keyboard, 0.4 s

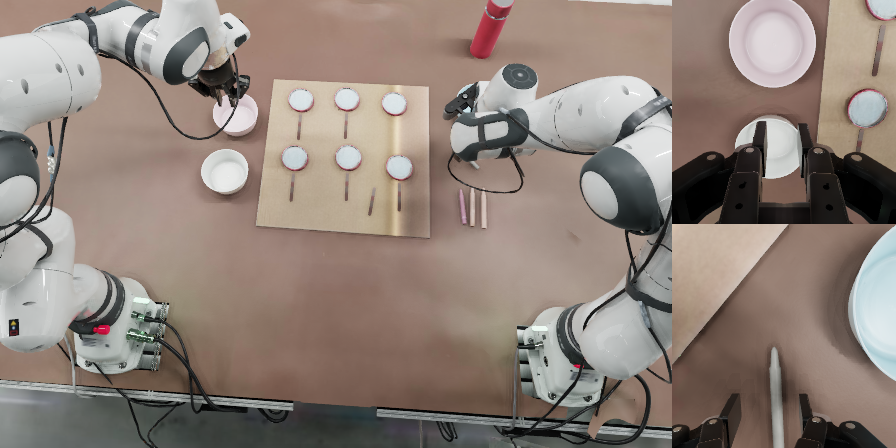R 350 1177 592, -4 100 4, 77 1 64, 50. L -249 1004 634, 0 100 0, 100 0 -5, 24. Camera 1206, 1 95 32, 100 -1 0

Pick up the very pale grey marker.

R> f6
